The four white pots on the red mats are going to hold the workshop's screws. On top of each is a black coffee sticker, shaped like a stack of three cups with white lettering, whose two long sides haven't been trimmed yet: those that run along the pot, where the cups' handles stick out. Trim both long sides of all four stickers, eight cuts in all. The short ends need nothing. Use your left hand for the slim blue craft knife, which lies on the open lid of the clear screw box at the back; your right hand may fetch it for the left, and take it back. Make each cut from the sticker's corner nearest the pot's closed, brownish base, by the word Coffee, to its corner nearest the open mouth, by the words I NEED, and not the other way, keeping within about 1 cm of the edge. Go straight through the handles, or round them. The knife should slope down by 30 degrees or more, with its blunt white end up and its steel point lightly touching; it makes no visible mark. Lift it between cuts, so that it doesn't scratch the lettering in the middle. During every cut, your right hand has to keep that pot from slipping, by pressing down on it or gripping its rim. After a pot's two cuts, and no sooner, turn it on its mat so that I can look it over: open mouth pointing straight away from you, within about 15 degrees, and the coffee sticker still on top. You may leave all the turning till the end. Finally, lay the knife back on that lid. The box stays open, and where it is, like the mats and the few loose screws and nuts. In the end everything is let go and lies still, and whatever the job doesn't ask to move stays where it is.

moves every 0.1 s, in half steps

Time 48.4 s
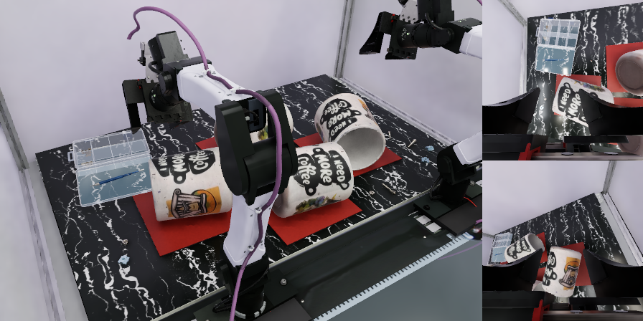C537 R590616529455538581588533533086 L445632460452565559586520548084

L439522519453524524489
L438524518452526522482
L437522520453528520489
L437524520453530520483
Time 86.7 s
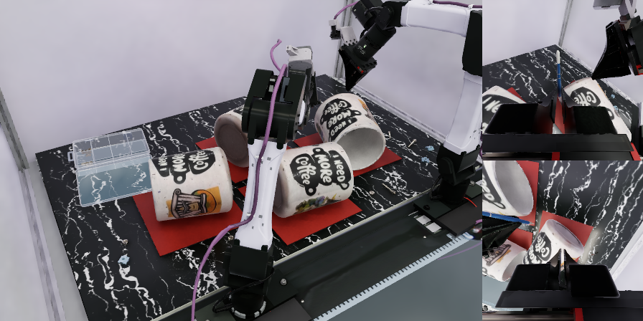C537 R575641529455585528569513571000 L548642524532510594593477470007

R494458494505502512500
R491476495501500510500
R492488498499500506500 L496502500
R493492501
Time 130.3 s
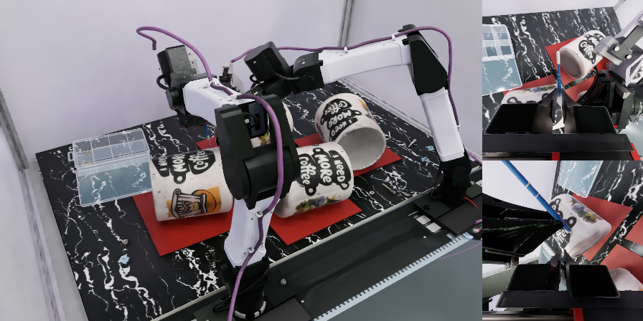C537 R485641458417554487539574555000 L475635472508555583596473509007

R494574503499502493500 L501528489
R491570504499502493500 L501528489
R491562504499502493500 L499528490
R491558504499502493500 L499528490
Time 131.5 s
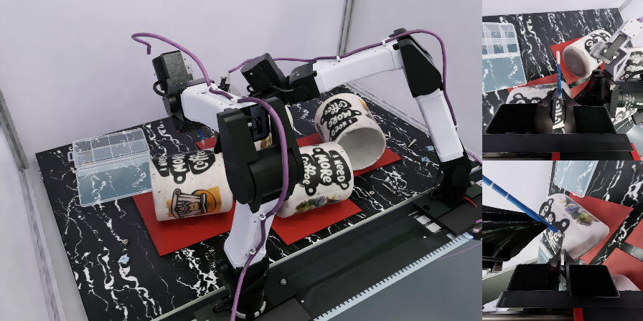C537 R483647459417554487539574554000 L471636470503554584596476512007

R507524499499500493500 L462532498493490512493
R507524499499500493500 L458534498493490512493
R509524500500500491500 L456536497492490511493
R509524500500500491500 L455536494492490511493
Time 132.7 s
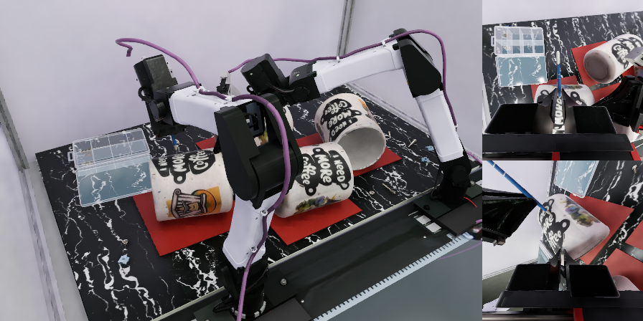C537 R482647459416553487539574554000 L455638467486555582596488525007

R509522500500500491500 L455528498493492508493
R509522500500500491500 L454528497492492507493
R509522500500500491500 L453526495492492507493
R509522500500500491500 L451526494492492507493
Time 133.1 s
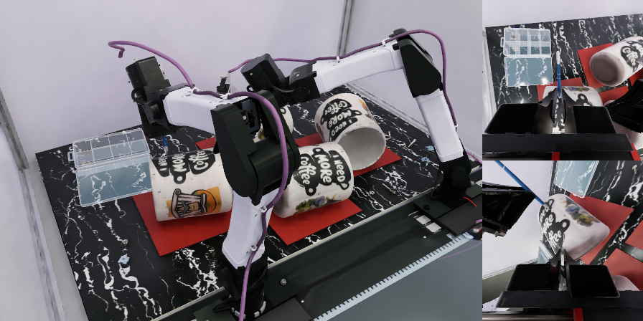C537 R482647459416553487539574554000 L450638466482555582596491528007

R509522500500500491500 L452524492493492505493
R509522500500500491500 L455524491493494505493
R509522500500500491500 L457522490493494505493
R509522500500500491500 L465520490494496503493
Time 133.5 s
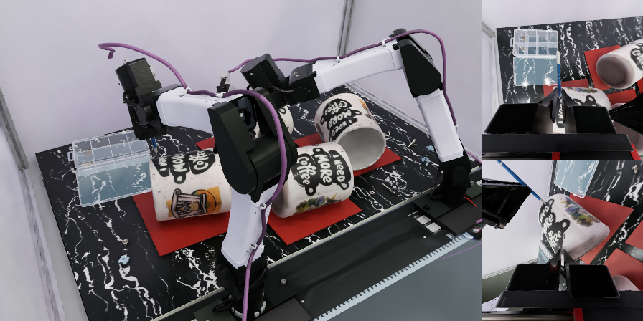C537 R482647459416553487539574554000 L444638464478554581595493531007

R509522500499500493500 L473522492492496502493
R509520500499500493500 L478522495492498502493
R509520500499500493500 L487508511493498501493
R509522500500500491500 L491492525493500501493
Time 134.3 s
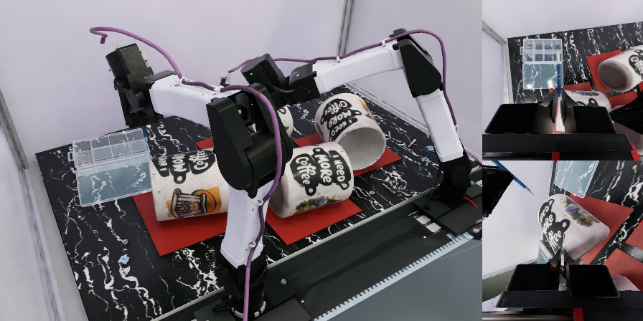C537 R482647459416553487539574554000 L440631466476552582595496530007

R509522500500500491500 L568486492493546492493
R509522500500500491500 L577478487496552491493
R507522499500500491500 L586484481497556485493
R507520499499500493500 L589490471497556480493
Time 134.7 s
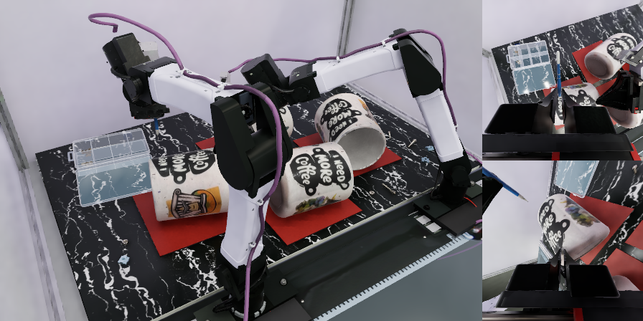C537 R482647459416553487539574554000 L448626466494553585599494510007

R507520499499500493500 L593500464496556473493
R507520499499500493500 L596508461497554469493
R509522500500500491500 L578516470495542472493
R509522500500500491500 L574520472496536470493
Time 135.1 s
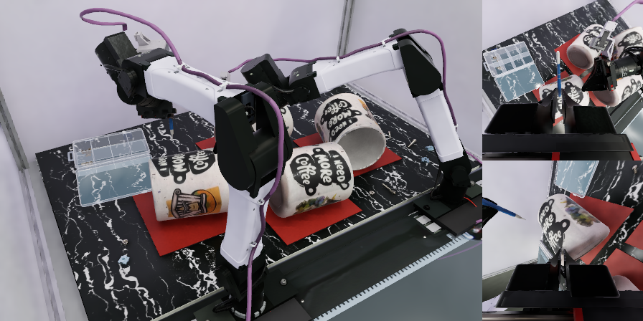C537 R482647459416553487539574554000 L458623461517552584598486488007

R509522500500500491500 L568522476494532469493
R509520500499500493500 L563522477495530468493
R509520500499500493500 L549522481495524472493
R509522500499500493500 L544522485496522473493
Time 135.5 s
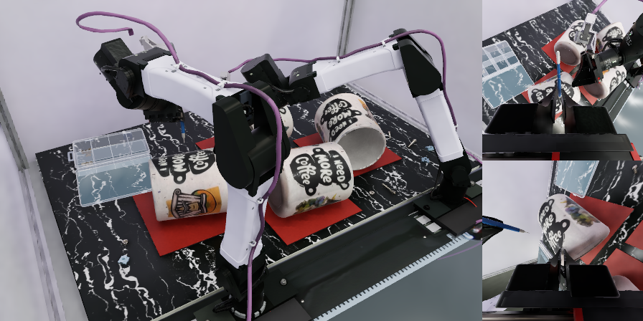C537 R482647459416553487539574554000 L465624458532550581594478476007

R509522500500500491500 L542522486496518473493
R507522499500500491500 L539520487496518473493
R507522499500500491500 L536520488496516473493
R507520499499500493500 L536520488496516475493
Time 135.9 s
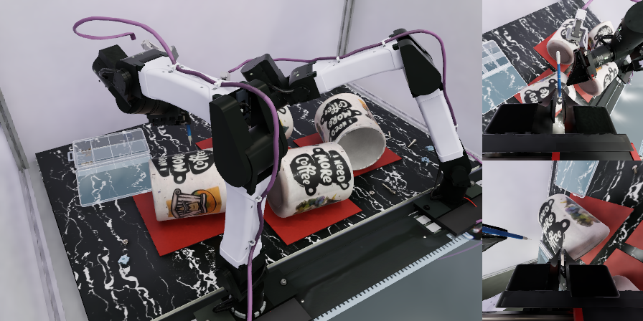C537 R482647459416553487539574554000 L468624457539547579592473471007

R507520499499500493500 L536518488496516475493
R508520502499500493500 L535516490497514476493
R509522500500500491500 L528514490496510477493
R509522500500500491500 L522514494497508480493
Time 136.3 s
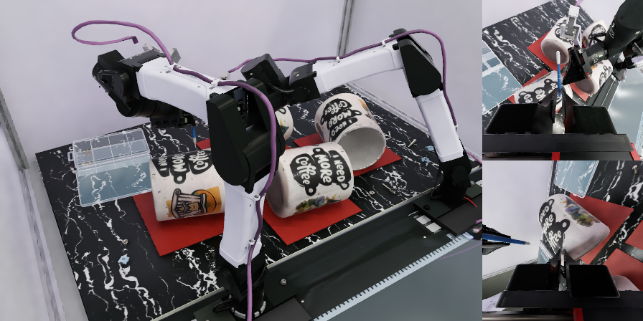C537 R482647459416553487539574554000 L471625456545545577589469467007

R508522498500500491500 L519514494496506482493
R507520499499500493500 L518514496495506484493
R509520500499500493500 L518516496493506483493
R509520500499500493500 L518516496493504483493
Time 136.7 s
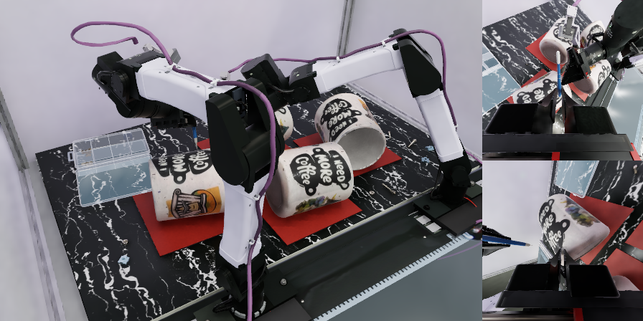C537 R482647459416553487539574554000 L472625455547544577588467466007

R509522500500500491500 L515514497494504485493
R507522499500500491500 L511508497496502491493
R509522500500500491500 L508504498498502495493
R509520500499500493500 L505504498
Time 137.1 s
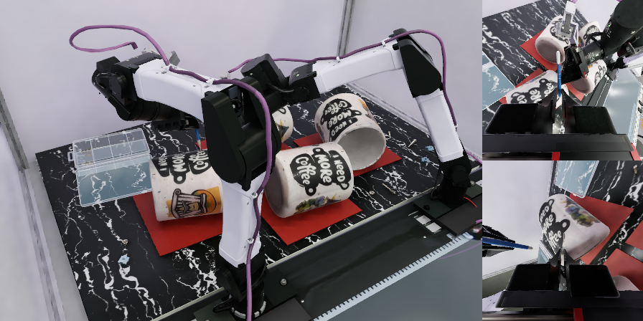C537 R482647459416553487539574554000 L473626455549543575586462465007

R507520499499500493500 L503504499
R507520499499500493500 L502504501
R509522500500500491500 L500504500
R509522500500500491500 L500504500
R509522500500500491500 L500504500
R507522499499500493500 L500504500
R509520500499500493500
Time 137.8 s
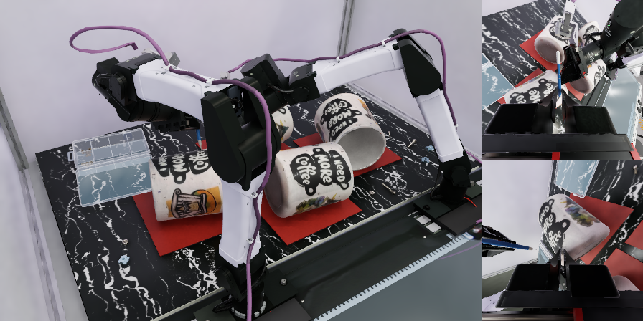C537 R482647459416553487539574554000 L473626455550543575585461465007

R509520500499500493500
R509522500500500491500 L515510494503508490493
R509522500500500491500 L528518490505514482493
R509522500500500491500 L534522487505516478493
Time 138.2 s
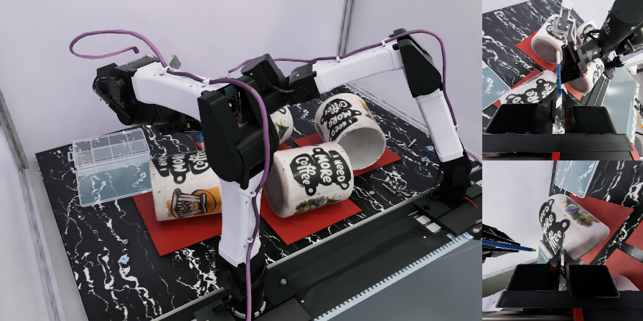C537 R482647459416553487539574554000 L475629455554541573583458462007

R507520499499500493500 L534520487507514479493
R507518499501500494500 L529512488511512483493
R507520499501500494500 L524506490512510486493
R506520501501500494500 L519504494511508488493
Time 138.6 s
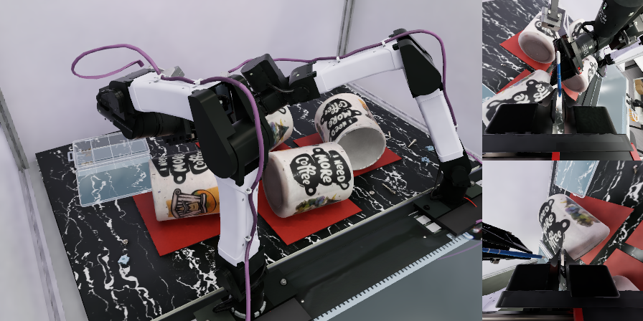C537 R482647459416553487539574554000 L479632453562534571576453455007

R506520501501500494500 L515504494510506490493
R509520500499500493500 L515506494508506489493
R509520500499500493500 L515506494508506489493
R509520500499500493500 L512504495507504490493
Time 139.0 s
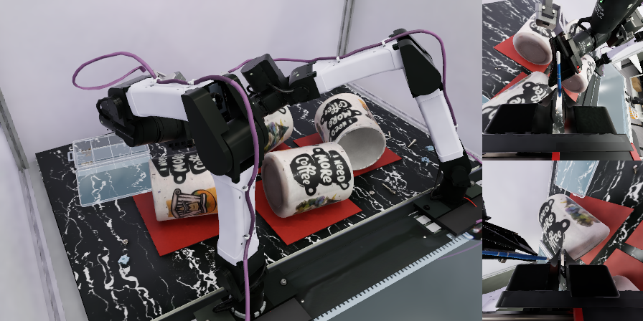C537 R482647459416553487539574554000 L481634453566529570573452451007

R507520499499500493500 L508500493505502491493
R507520499499500493500 L506492494503500495493
R507520499499500493500 L503490495
R507520499499500493500 L502490496
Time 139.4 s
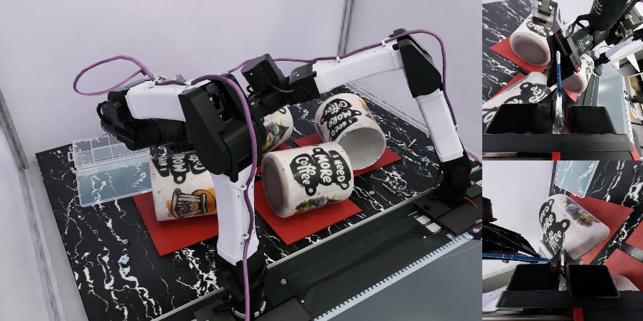C537 R482647459416553487539574554000 L482635453567527569572452449007

R507520499499500493500 L502492496
R507520499499500493500 L499492497
R507520499499500493500 L499494497
R507520499499500493500 L501494498
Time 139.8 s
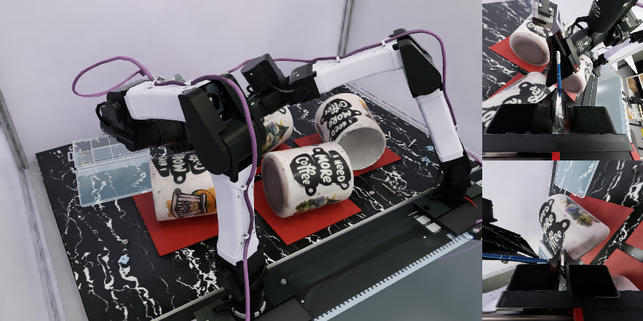C537 R482647459416553487539574554000 L482634452567526570571451450007

R507520499501500494500 L500496500
R506520501501500494500
R506520501499500493500
R509520500499500493500
R509520500499500493500
R507520499501500494500
R507520499499500493500 L496506511
R509520500499500493500 L492512519504500502493
R509520500500500491500 L486518522
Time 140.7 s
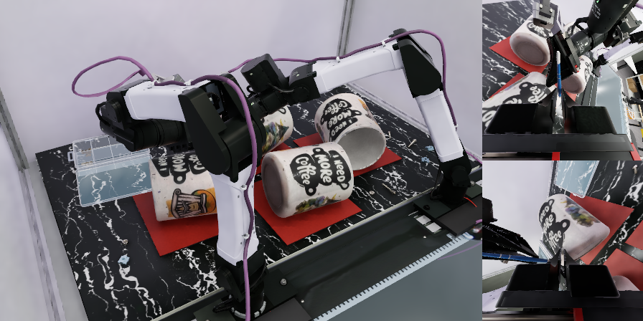C537 R482647459416553487539574554000 L481634453567526570572451450007

R507520499499500493500 L482522520
R507520499499500493500 L484524516
R506518501501500494500 L485522515
R507520499501500494500 L489514512
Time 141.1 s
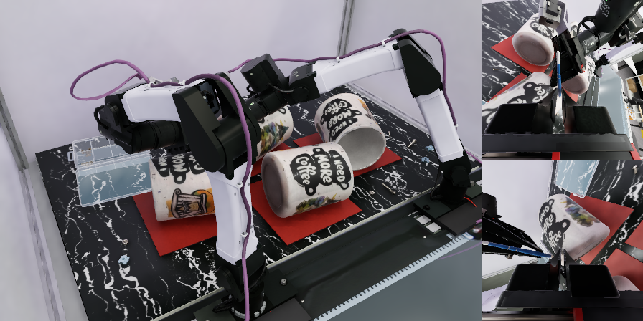C537 R482647459416553487539574554000 L480637454567525570571450450007

R507520499501500494500 L489508508
R507520499499500493500 L484506505503500504493
R509520500499500493500 L479506500502498505493
R509520500499500493500 L472510496501494507493
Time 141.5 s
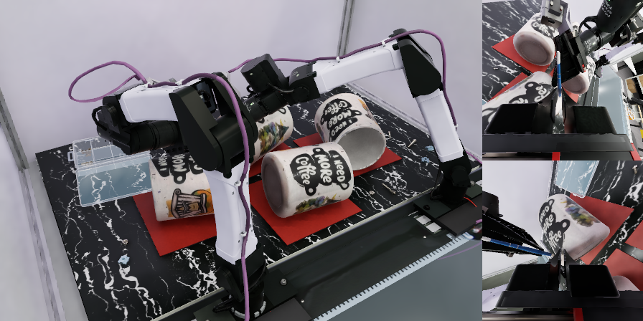C537 R482647459416553487539574554000 L479637454566525570571450451007

R509520500499500493500 L469514490501494507493
R507520499499500493500 L464518487498492508493
R507520499499500493500 L464520483497492510493
R507520499499500493500 L459522482494490511493
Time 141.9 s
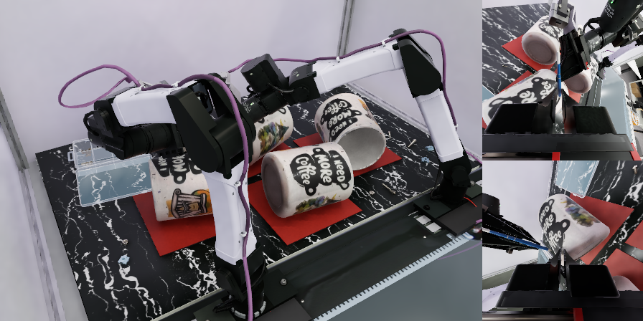C537 R482647459416553487539574554000 L474637452562525574574451454007

R507520499499500493500 L459524482492490511493
R507520499499500493500 L458524482490492510493
R507520499499500493500 L457524483489492512493
R507520499501500494500 L454520489491492513493
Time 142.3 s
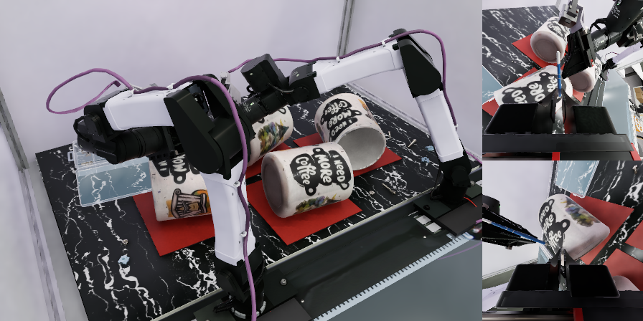C537 R482647459416553487539574554000 L469638450557527578578452459007

R507520499501500494500 L453518490491492513493
R509520500499500493500 L452516492489494512493
R509520500500500491500 L449516493489494512493
R509522500500500491500 L449518493489494512493
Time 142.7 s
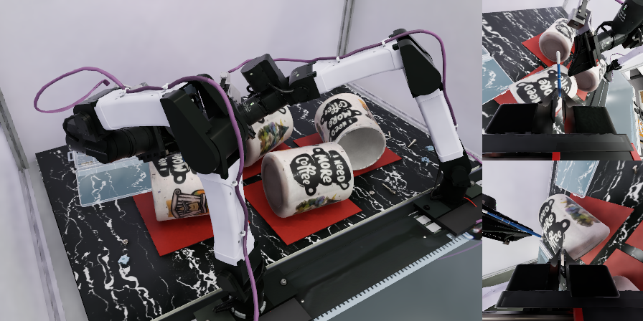C537 R482647459416553487539574554000 L463637450553529580581454463007

R507520499499500493500 L451520489489494512493
R506518501501500494500 L450522487488494514493
R506518501501500494500 L450522487488494514493
R507520499501500494500 L450522487488494514493
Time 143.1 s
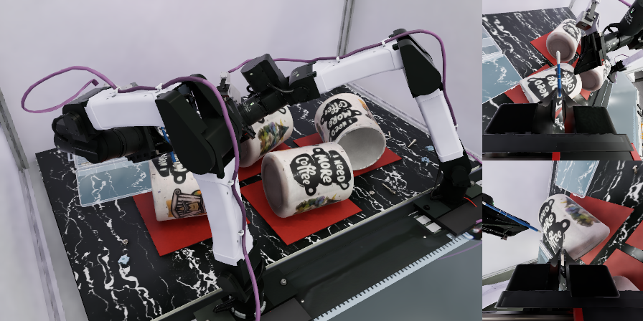C537 R482647459416553487539574554000 L457637448549532581583456467007

R506520501501500494500 L450522487488494514493
R506520501501500494500 L449522488487494516493
R509520500499500493500 L449520488486494517493
R509520500499500493500 L453520490487494516493
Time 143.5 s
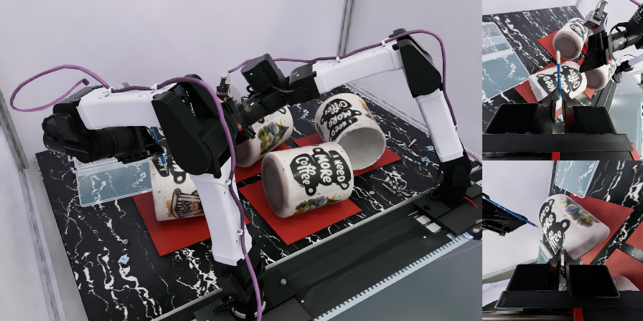C537 R482647459416553487539574554000 L452637447545535582586458471007

R509520500500500491500 L455518491487494516493
R509520500499500493500 L461520492487494511493
R507520499499500493500 L466520495488494509493
R506520501501500494500 L492504489489496508493
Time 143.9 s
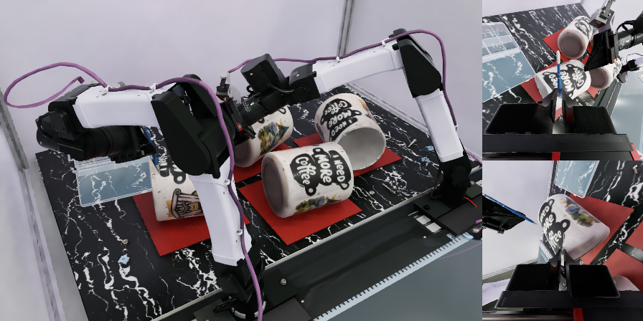C537 R482647459416553487539574554000 L449637447542538582588461474007

R507520499501500494500 L517488482490498506493
R510488499501500498500 L515476481486500513493
R513460500503500504500 L511466483482502520493
R516430500503500511500 L506464485479504523493
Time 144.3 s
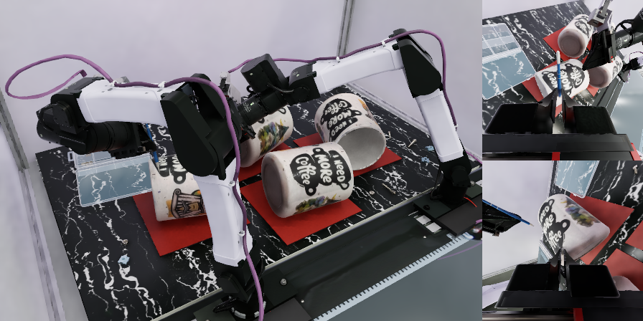C537 R482647459416553487539574554000 L449633445539542582590465475007

R516428500503500511500 L500476488481502519493
R508422507505500512500 L496486486472504521493
R497416514507500513500 L492490485466506525493
R483410523508500515500 L479492489460510535493
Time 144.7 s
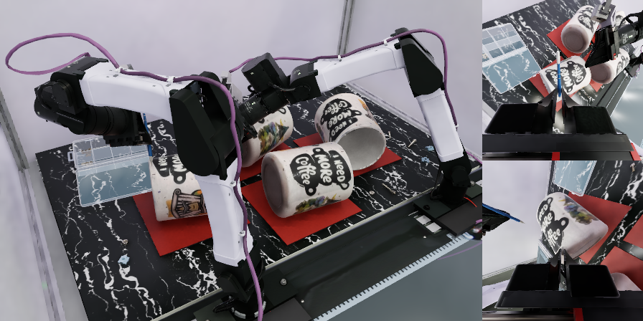C537 R484647459418556487541573555000 L447628444535552578593475475007

R473406529510500519500 L471502491457512538493
R457404538512500525500 L462534498455514537493
R446404548512502527500 L453558502453518536493
R439410553514502528500 L448574512455524537493
